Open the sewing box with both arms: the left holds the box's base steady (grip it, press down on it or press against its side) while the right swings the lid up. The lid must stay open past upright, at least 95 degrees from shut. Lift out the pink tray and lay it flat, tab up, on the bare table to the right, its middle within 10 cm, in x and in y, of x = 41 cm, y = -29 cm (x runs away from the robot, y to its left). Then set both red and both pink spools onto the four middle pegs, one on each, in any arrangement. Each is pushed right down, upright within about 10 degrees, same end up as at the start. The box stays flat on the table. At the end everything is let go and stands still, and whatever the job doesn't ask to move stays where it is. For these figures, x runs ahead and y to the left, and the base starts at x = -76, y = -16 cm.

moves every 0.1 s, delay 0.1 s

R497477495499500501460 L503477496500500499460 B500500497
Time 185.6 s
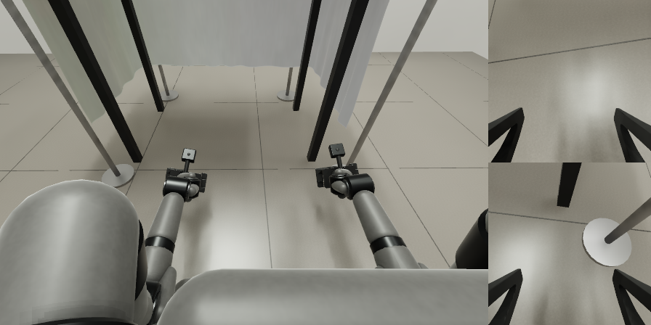C547 R582658381511564576598481502089e575607262 L449663379489568572598520496089e456607263

R493451492499500501460 L501457489499499500460
R492438491501500501460 L502444489499499500460
R495439490500501501472 L501448486498499500460
R495443487499501502489 L501450485498499500460
R494444487e495500505 L499450485498498500475e501500500
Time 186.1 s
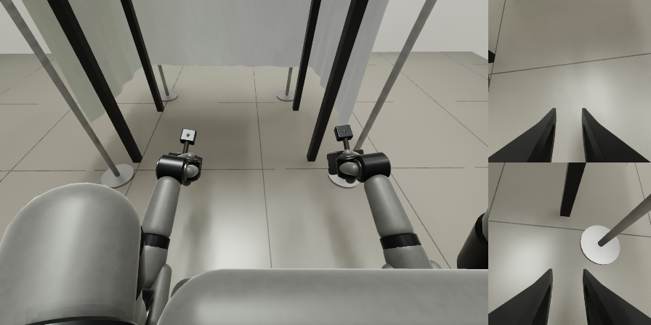C547 R578632375509567574599484502026e577607260 L455635375492568573598517495005e454607261

R494441489500501501500e494498511 L500450486e503499505
R491440490500500502500 L502447488499498499500
R491436492500500502500 L503446489
R493434493501501502500 L502441491500499499500
R493437494505498502500 L504442491500499498500
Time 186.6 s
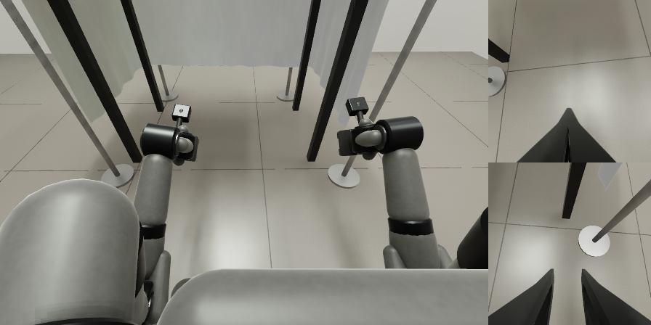C547 R575605368508569572599487501027e576604265 L458610367495571570599513495000e454605264

R496458495503499500500e508475503 L497464495
R501478497498502499500 L493487497498498502500
R497470496500500501500 L497475494498498501500
R494472495500499501500 L499479493
R496480497498501500500 L498484496
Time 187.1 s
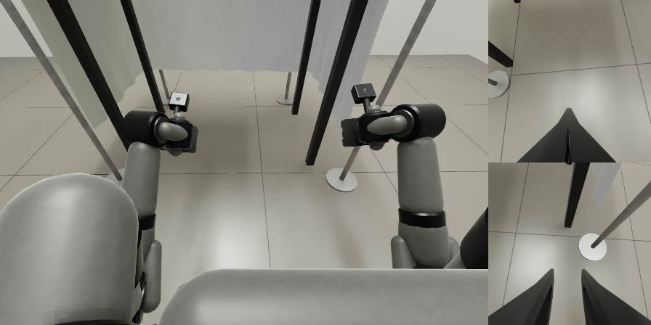C546 R575595372507567574599488502027e579598272 L460600371494570571599513495000e453599272

R497472495500500501500 L499474494
R494474494500499501500 L499478493
R496479497498501500500 L497485497
R498470495500500501500 L499473494498499500500
R494473494497500502500 L499480492497499500500
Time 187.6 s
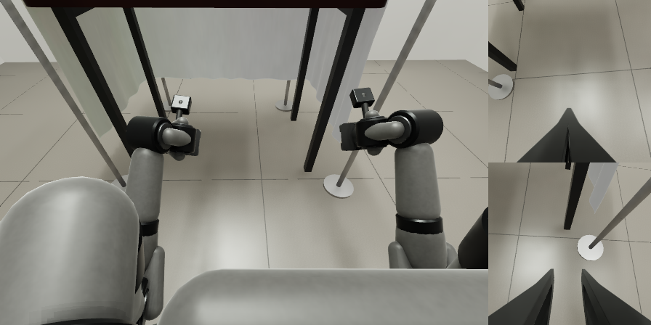C546 R574604365507569572599489501027e578605265 L461609364494571570599512496000e455605264

R494458494503498501500 L501463492499499499500
R497470495500500500500 L499472495
R497480496496502500500 L498484496
R497472494499500501500 L499476493497498500500
R494473495499499502500 L498479492497498501500
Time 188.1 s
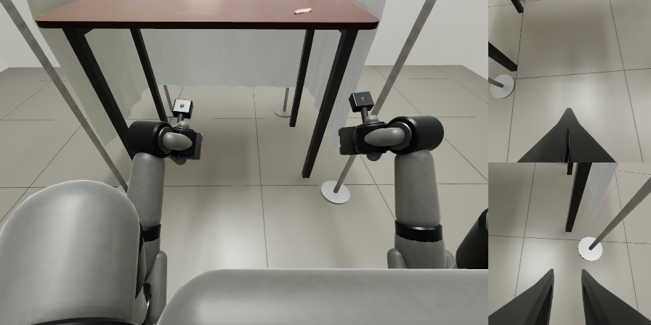C547 R574602364506568573599489501027e578604265 L463607364496571570599510496000e457604265

R495478497496501500500 L498485497
R497470495500500500500 L500473494499499500500
R494472494499500501500 L499477493
R496479497496501501500 L498485496
R497471495499500501500 L498476494498498500500
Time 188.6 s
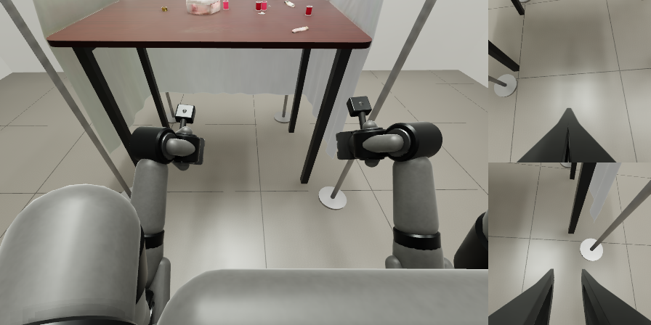C546 R566598365505569573600490502027e571600265 L459604366496571571599509496000e453600265

R494472494499500501500 L498480492497499501500e511473493
R495479497497501501500 L498484497
R496472495499500501500 L503472494499499499500
R495472494499500501500 L501478492
R496479497497501500500 L500485497
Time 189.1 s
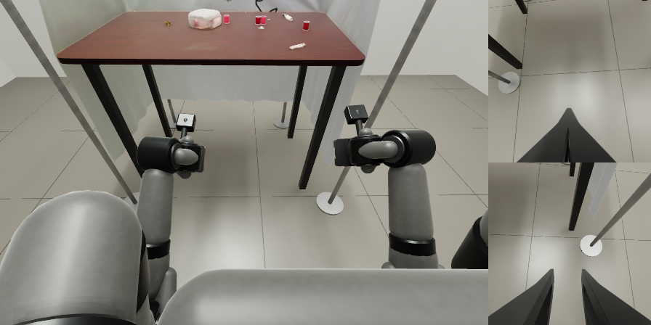C547 R568607360505570571600492501027e572607260 L462614360495572569600509497000e458608259

R496472494499500501500 L500473494
R494471494498500501500 L500479491
R494460498502498502500 L501462492499499500500
R497472496499500501500 L500475494e506470495
R497480495496502500500 L497484497
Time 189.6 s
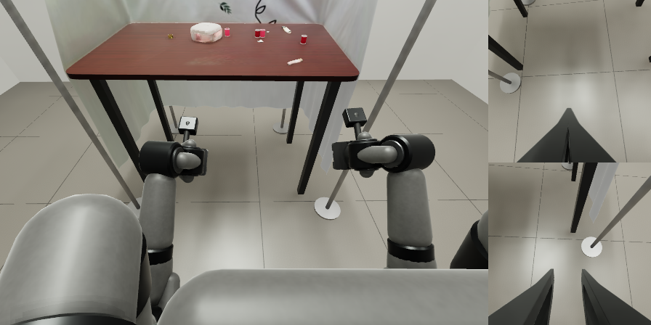C546 R565604362503570571600493502027e570604262 L463610362496572569600508497000e459605261

R497472497499499501500 L500475494498499500500
R494472496499499502500 L500479492
R498479494497502500500 L500484496
R498470498500500501500 L500472494500499500500
R493472497499499502500 L500480492
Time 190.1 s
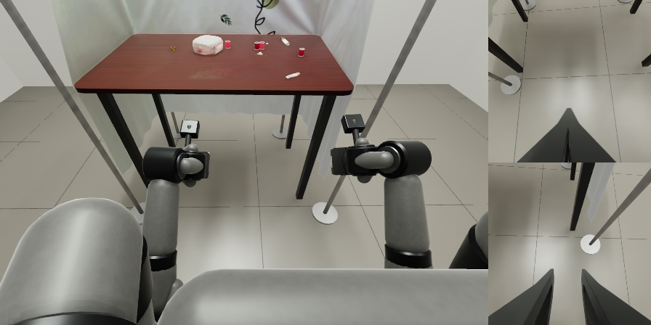C547 R565611356503573569600494502027e569608257 L464616358497572569600506498000e461608255

R497478494498502500500 L498485496
R498469499500500500500 L500475494498499500500e509470495
R494472497499499502500 L500479491497499500500e509471493
R497478494498501500500 L500484497
R499486494499502499500 L498497499
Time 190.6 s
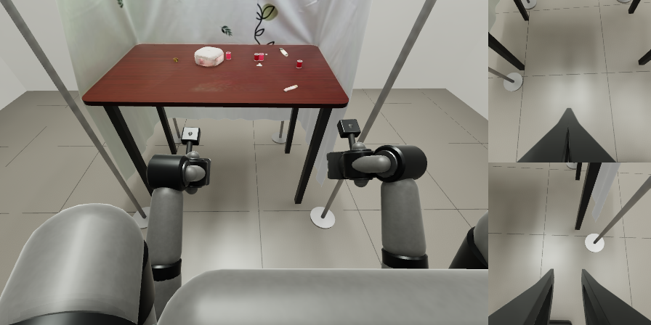C546 R563613353503574567600495501027e567608253 L464618354497572569600505498000e462609250

R494474498499499501500 L501480491497499500500
R496473497499500501500 L501478492
R497478495501501500500 L498484496
R496468499500500501500 L500474494
R495472496498499502500 L500479491
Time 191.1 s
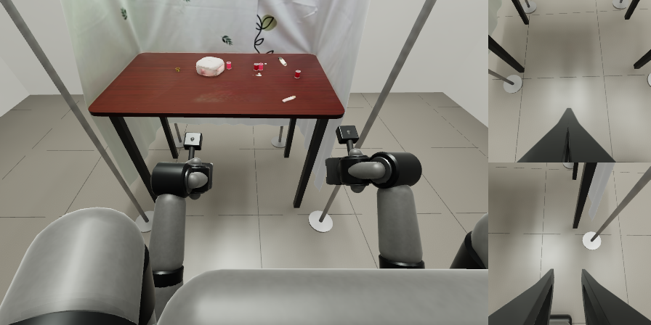C545 R563617355504576565600495499027e566608255 L467622358499573568600504497000e463609253

R497477496501500500500 L499485496
R498486496503501500500 L497497498
R496474496497500501500 L501479491497500500500e507473494
R496474495497500501500 L499477492e507472494
R497474500504501500500 L499484497
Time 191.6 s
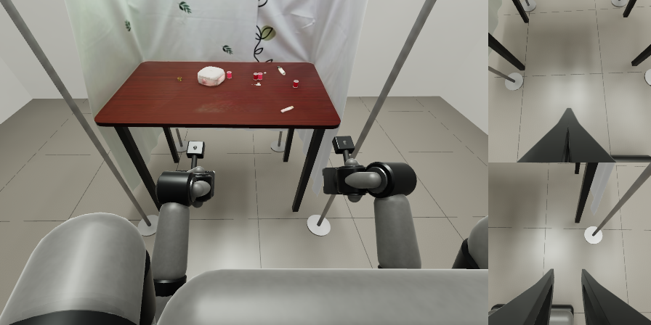C546 R563621351501578563600498501027e569609250 L470626354499574568600504498000e468610247

R497467500499500501500 L500475494
R496475494497499501500 L501480491
R497474499505501500500 L500484496
R496467499500499501500 L499475493498498500500
R495476493497499501500 L499478491497498500500
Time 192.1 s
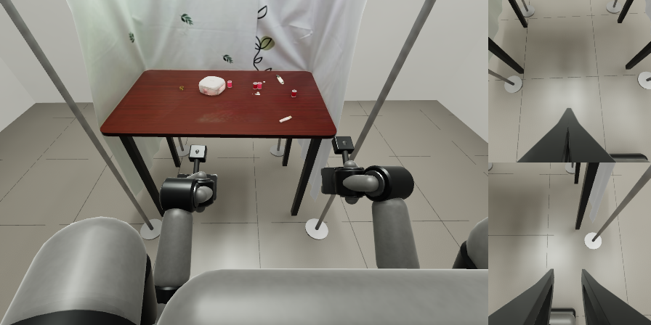C547 R559626348501579562600497501027e565610247 L468632351500575567600503498000e466611243

R497475499504501500500 L499484497
R499485496504501499500 L497498498
R496476495496499501500 L500477492
R496474498498499501500 L499477492
R496474500504501501500 L498484496
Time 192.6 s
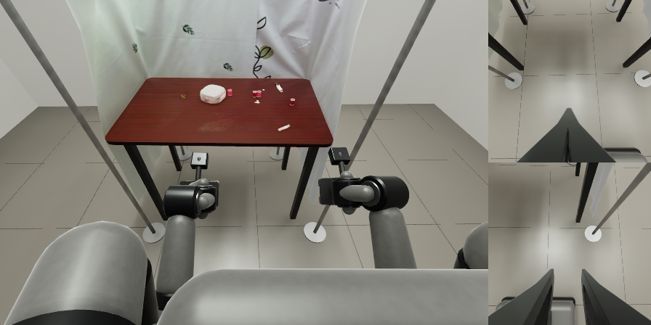C546 R559625348500578562600498501027e566608245 L471631350500574567600501499000e469609241

R496468499499500501500 L499476493498499500500
R495475494498499501500 L499479491
R497474499505501500500 L497484497
R496468499499500501500 L500475493
R495476493497499501500 L500477491
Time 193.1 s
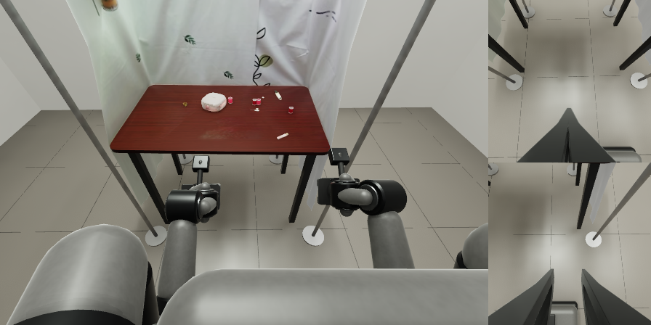C546 R560630344501580560600499500027e567609242 L474636348501575566600501498000e471610239

R497473498505501500500 L499484496
R499486496504501499500 L497490495498499501500e506478495
R497495494 L498485492e507488498
R499495500 L501481495
R498496501 L501487496499500499500
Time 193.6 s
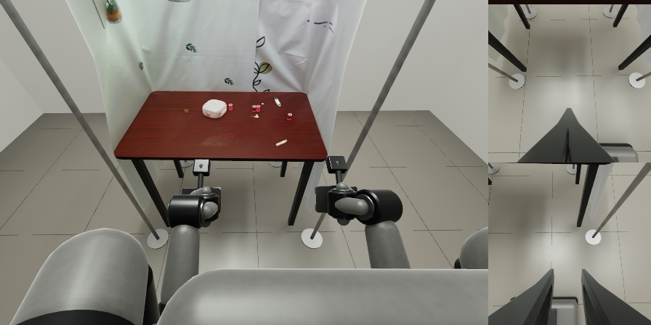C546 R557634344501577564600499499027e565611239 L472637348501575566600500499000e470612238

R498497501 L499491496
R498497501 L498492496
R500498501 L498494496
L499493496e480499505
Re501502502 L497494497e477500506
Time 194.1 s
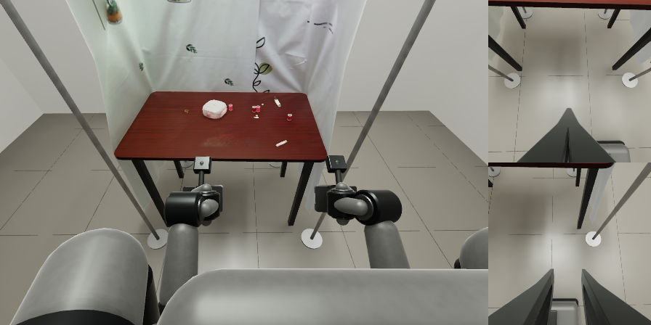C545 R557629346501576565600499499027e565606240 L475629347504575566600496498000e469607239

L492494498499499503500
L494498498
L495502498
L495503499
L495503499
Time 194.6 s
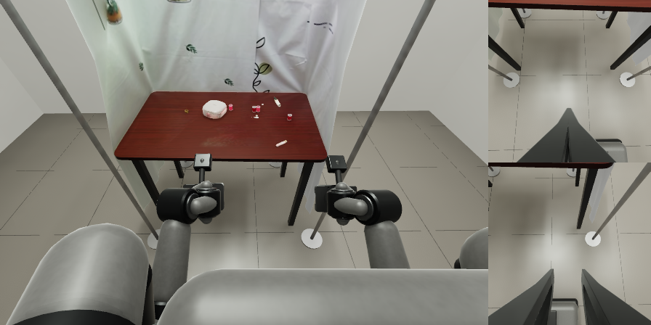C545 R557629346502576565600499499027e565606240 L475627346503575566600497498000e464606241

L495503499
L495503498
L496503499
L497502499
L498501500
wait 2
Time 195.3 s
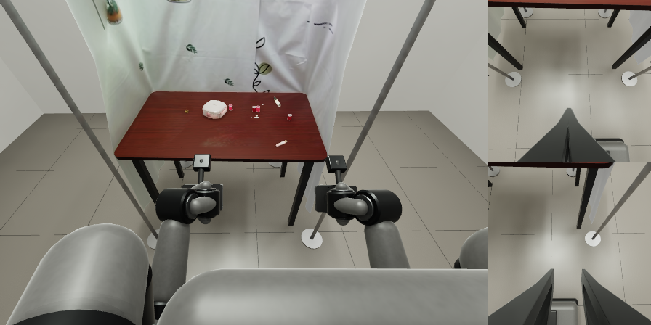C545 R557629346502576564600499499027e565606240 L474627346502576565600498499000e463606241

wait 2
B501500506
B502500512
B504500517
B505500518
B505500519
B505500518
B505500519
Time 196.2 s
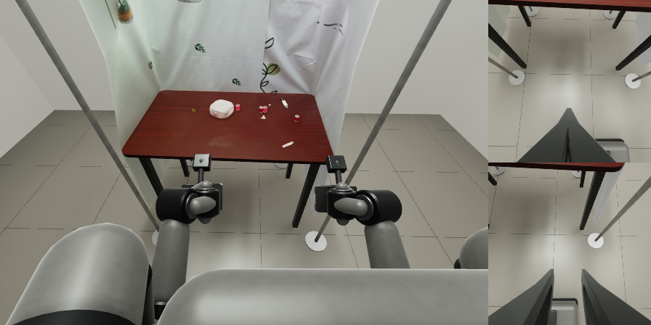C545 R556629346501576564600499500027e565606241 L472627346501576566600498500000e463606240

B505500519
B505500519
B504500519
B504500519
B505501518
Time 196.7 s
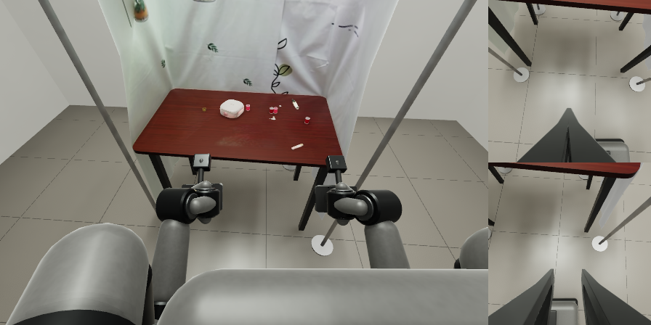C545 R556629346501576564600499499027e565606240 L473627346502576566600498499000e463606241

B505501518
B505501518
B505501519
B505501519
B505501519
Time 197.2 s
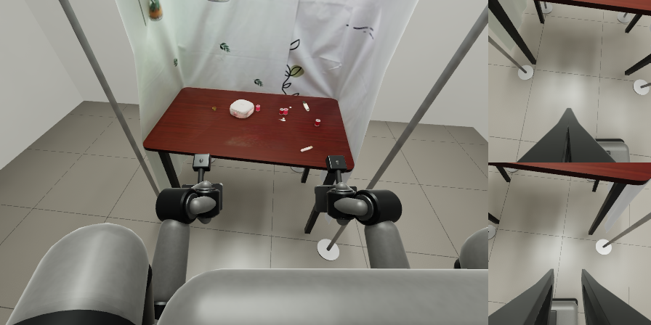C546 R558634346501576564600499500027e567612240 L475633345501576566600498500000e466612240

B505501519
B505501519
B505501519
B505501518
B505501518
